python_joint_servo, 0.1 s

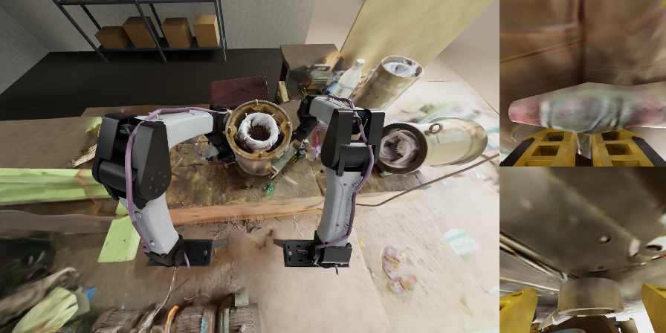R joints -1 140 111 -79 -23 51, 396 -173 14, -28 40 -87, -83 -56 1, 86. L joints -17 121 84 -52 15 -116, 364 71 24, -5 -26 -96, 99 14 -9, 11. Camera 55 -16 575, 44 2 -90, 0 -100 -2
right.servo_j([-0.023, 2.451, 1.934, -1.375, -0.403, 0.886])
right.gripper.move(0.086)
left.servo_j([-0.297, 2.105, 1.468, -0.901, 0.265, -2.025])
left.gripper.move(0.011)

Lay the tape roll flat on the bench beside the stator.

right.servo_j([-0.018, 2.444, 1.929, -1.375, -0.388, 0.890])
right.gripper.move(0.085)
left.servo_j([-0.295, 2.108, 1.468, -0.893, 0.264, -2.024])
left.gripper.move(0.000)
